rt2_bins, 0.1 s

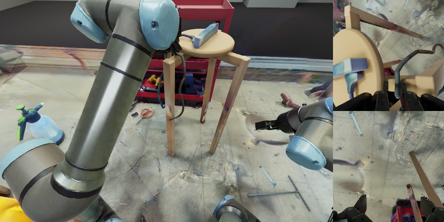R 377 -335 415, 49 2 -87, -5 100 0, 88. L 497 64 706, 38 -44 -81, -54 61 -58, 20. Camera -41 71 948, 69 4 -72, 4 -100 -2

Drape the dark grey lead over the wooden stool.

0 128 128 128 128 128 128 0 128 128 129 128 128 128 166
